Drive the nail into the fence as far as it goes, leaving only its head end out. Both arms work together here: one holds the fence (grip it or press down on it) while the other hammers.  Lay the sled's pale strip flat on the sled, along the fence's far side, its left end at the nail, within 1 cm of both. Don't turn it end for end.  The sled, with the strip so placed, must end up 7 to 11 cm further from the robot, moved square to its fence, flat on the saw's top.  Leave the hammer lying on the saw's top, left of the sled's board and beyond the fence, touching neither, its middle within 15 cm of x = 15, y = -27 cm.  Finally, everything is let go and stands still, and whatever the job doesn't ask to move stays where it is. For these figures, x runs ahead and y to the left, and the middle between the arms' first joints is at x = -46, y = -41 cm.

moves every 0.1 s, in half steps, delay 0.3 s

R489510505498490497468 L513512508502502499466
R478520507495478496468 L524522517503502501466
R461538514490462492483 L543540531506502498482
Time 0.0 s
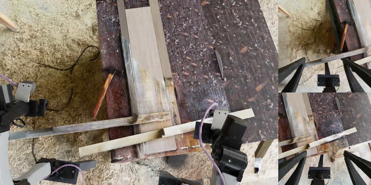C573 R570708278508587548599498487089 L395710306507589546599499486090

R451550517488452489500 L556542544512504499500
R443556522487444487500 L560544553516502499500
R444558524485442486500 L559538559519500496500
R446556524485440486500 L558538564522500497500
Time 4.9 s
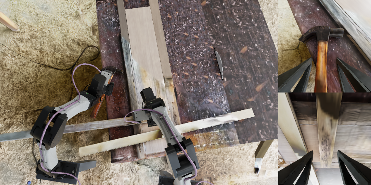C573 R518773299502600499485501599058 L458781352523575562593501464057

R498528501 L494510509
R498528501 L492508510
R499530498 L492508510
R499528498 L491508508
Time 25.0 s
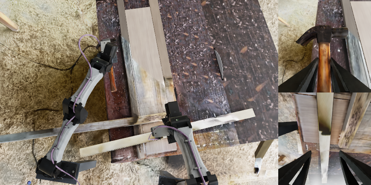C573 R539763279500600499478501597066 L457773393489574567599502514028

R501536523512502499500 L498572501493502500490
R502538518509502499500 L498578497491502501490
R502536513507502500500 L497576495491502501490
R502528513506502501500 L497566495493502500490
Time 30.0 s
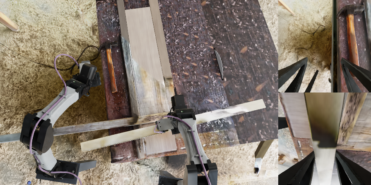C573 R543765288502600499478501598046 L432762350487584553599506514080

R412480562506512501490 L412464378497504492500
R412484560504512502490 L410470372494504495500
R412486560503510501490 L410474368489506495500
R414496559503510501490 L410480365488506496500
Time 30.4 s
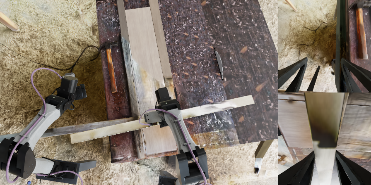C573 R530766296502600499480502598046 L416756331490585551599502515080

R416506557503508501490 L411486359485508496500
R429514548503506501490 L423492366485510496500
R439520542 L437496376485512496500
R457514532 L461502403486514497500
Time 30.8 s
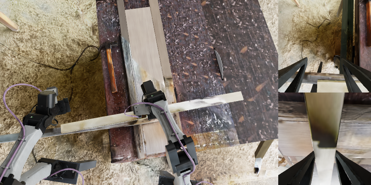C573 R517768306502600499484501599046 L400751312490587549598501518080

R464506529 L479506423488514496500
R474494522504502502490 L498508451492514496500
R480484521507502503490 L506506469495512496500
R484482516507502503490 L510504483498510497500
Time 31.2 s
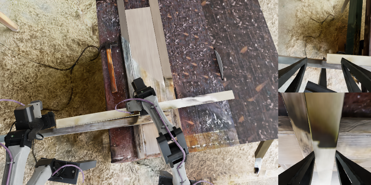C573 R509774310503600497485503599046 L387749296490589544598502519080

R486480515507500503490 L508502490501506497500
R486482515506500501490 L506500491
R485482513506498501490 L505500494
R486484512 L504500495
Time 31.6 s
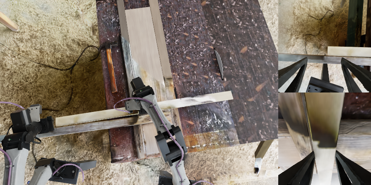C573 R508775311503600497486503599046 L386750292492591541599502515080

R492492506 L502498496
R498498501
hold
hold
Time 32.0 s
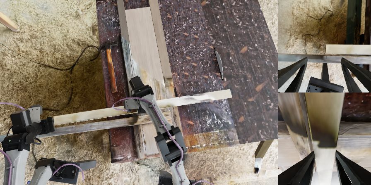C573 R506773313502600500486500599046 L387750291494591542599501513080

hold
hold
R501516502501502502490
R501528502
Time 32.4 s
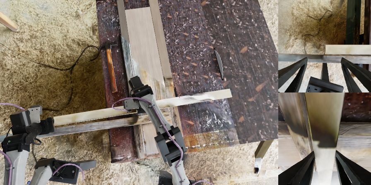C573 R506773313502600500486501599046 L387749291494591542599500513080

R501538502
R502542499498504501490
R503538501
R501530502
R500526500
R502526499
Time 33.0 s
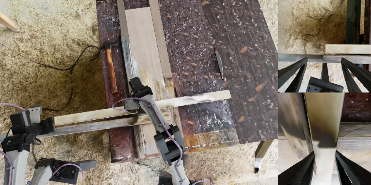C573 R506776313502600499486501599046 L387749291494591542599500513080

R503530498
R503530498
R501526497
R501518497
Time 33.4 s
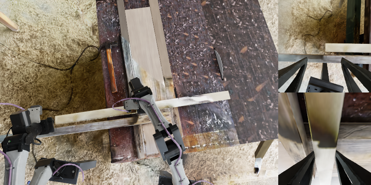C573 R506779313502600500487501599046 L387749291494591542599500513080

R501514497
R503512498
R505512497
R504512495
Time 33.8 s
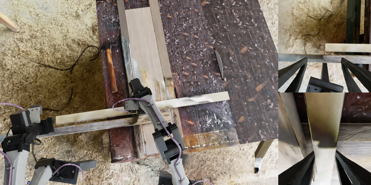C573 R506781313502600500487501599046 L387749291494591542599500513080

R501508494
hold
hold
hold
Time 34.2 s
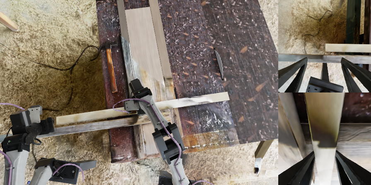C573 R506782313502600499487501599046 L387749291494591542599500513080

R498502501501500502514
R498502501501500502509
R497502499501500502508
hold
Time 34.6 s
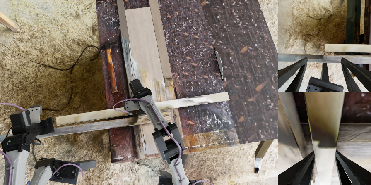C573 R506782313502600499487501599046 L387749291494591542599500513080

hold
hold
hold
R499468498
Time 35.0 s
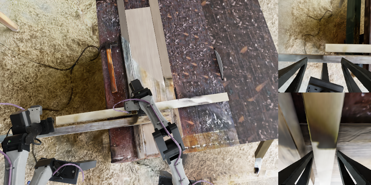C573 R506783313502600500487500599055 L387749291494591542599500513080

R500438500
R486426522
R472416548
R475438541
R478492532492500496500
R480534521479500490500
R469542540482498491500
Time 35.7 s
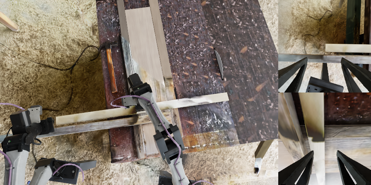C573 R502770320498600506487493599055 L387749291494591542599500513080

R474552525486498493500
R490562490483498492500
R507566457478498489500
R505562468486498493500
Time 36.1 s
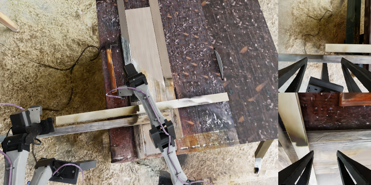C573 R496772332497600508488492599055 L387749291494591542599500513080

R502542474495500496500
R494500492507500503500
R495498479
R497498471
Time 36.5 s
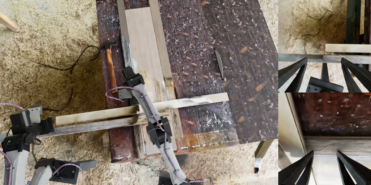C573 R497783328502600497487503599055 L387749291494591542599500513080

R497498461
R497496456
R497496456
R498496458
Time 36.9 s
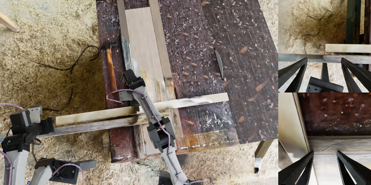C573 R498783325500600500488500599055 L387749291494591542599500513080

R495494479
R495492489494498495500
R501458494491498494500
R508428502491498494500
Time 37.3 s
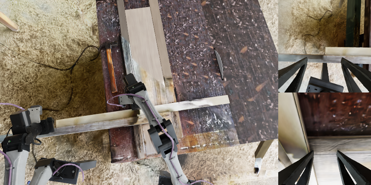C573 R498783322499600503488497599055 L387749291494591542599500513080

R523412487494504499500
R538410464493510500500
R544440444495522506500
R538446452504534517500
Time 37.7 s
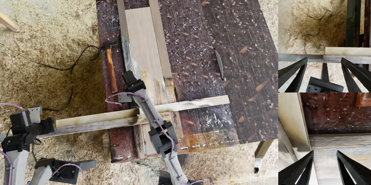C573 R496774324498600505488495599055 L387749291494591542599500513080

R527458465514542524500
R511470485522546529500
R505478494525546529500
R502478499527548530500
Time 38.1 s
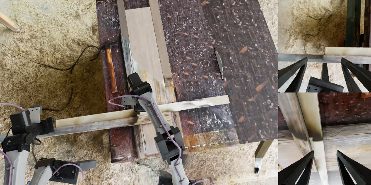C573 R503767314496600500498500600055 L387749291494591542599500513080

R504476502529548531500
R503472505529550531500
R505470507530550533500
R505470507529550531500
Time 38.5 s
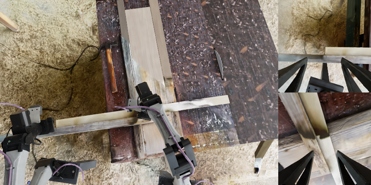C573 R507767306486599508521495598055 L387749291494591542599500513080

R505470504529550531500
R506470505529550531500
R506470505529550531500
R507468507529550531500
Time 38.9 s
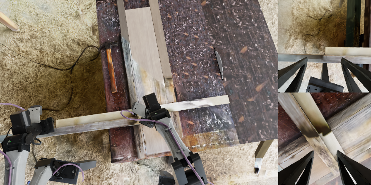C573 R510767300477595521544491589055 L387749291494591542599500513080

R510466508529550531500
R512466507529552531500
R513466508530552530500
R516466509530552530500
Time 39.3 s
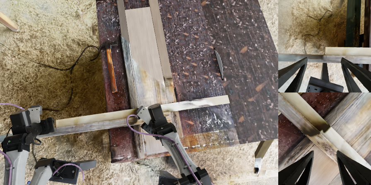C573 R513766293471589536567491574055 L387749291494591542599500513080

R517468510532554529500
R516468509534552528500
R512476511539550525500
R513482515543550521500
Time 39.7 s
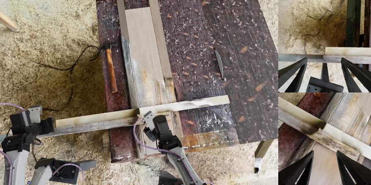C573 R516766288470582548581496558055 L387749291494591542599500513080

R511488524547546519500
R510484529547542516500
R509472538548538513500
R505462543540530512500
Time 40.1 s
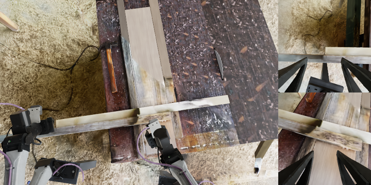C573 R518770282474574561591499540055 L387749291494591542599500513080

R505462543537528511500
R506466537534526511500
R505478525533524509500
R507480522532524507500
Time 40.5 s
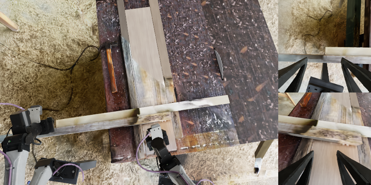C573 R518773282480565573596498528055 L387749291494591542599500513080

R507476524533524509500
R505466528531522510500
R503460529528518510500
R501458530523514509500
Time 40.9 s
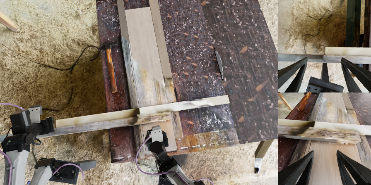C573 R519776281484560579598497522055 L387749291494591542599500513080

R501462526519512506500
R502472521515510504500
R504474519514508503500
R501480516511506502500
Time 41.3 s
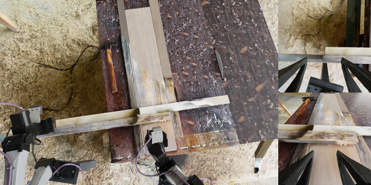C573 R519775282486554583599499517055 L387749291494591542599500513080

R501486512507504500500
R500492507
R498494504
R495496503
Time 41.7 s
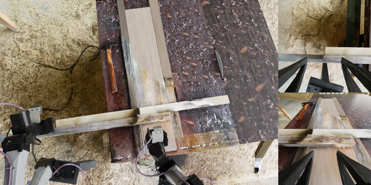C573 R520772284488549586599499514055 L387749291494591542599500513080

R495498503
hold
hold
R501504497
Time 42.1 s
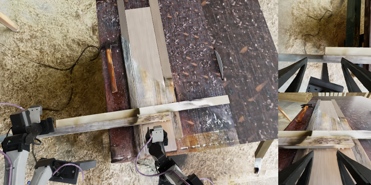C573 R520771285489548587599499513055 L387749291494591542599500513080

R501504497
R501504497
R501504497
R501504497
R501504497
R501504497
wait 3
R499522498498500501460
R499542498498500501460
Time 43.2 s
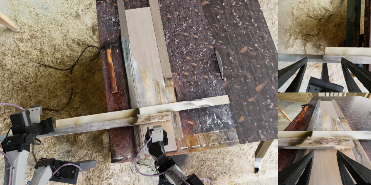C573 R520771285489548587599499513055 L387749291494591542599500513080

R498552504499500503464
R495538511505500507484
R490504524512500511500
R487486531512500511500
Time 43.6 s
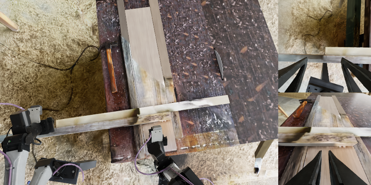C573 R520778284491552585599496513010 L387749291494591542599500513080

R491488530507498507500
R494490531506500505500
R495492532
R494492533
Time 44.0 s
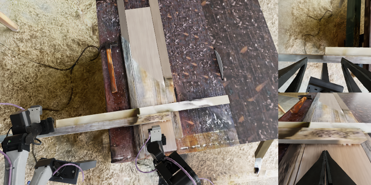C573 R519782286490551585599497514000 L387749291494591542599500513080

R493488536
R496494534
R497498538
R495492549
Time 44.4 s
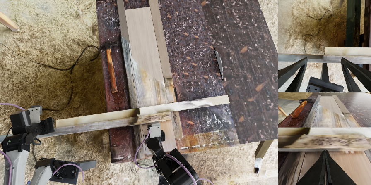C573 R518780291489549587599499513000 L387749291494591542599500513080

R492486563505502504500
R491482572506502505500
R490482574508502504500
R491484572508500504500
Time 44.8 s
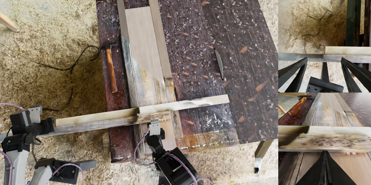C573 R518782293489552585599498515000 L387749291494591542599500513080

R491484572508500504500
R491484572508502504500
R491484569508502504500
R500500500500500500500
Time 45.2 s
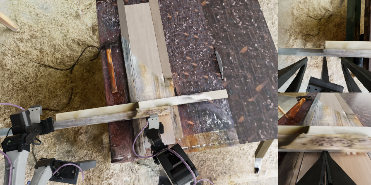C573 R516782301489552585599498515000 L387749291494591542599500513080

R500500500
R505500482
R509500484
R508500487
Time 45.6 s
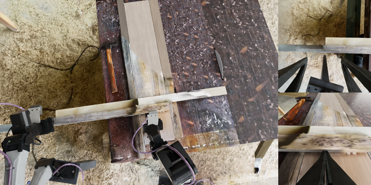C573 R516782304489552585599498515000 L387749291494591542599500513080

R506500491
R506500491
R506500491
R506496508503504501500
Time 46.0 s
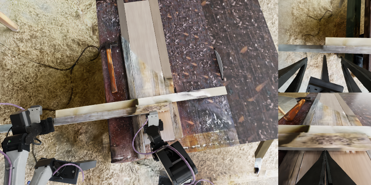C573 R516782303488552585599498515000 L387749291494591542599500513080

R506492527507504503500
R503490544507504503500
R498486557507504503500
R496488561
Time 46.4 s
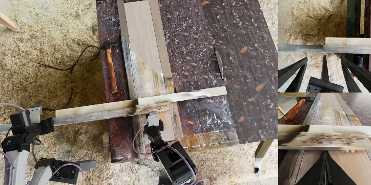C573 R516782303488551585599498515000 L387749291494591542599500513080

R492486573507502503500
R493484565508502504500
R496486551508502504500
R498486536508502504500
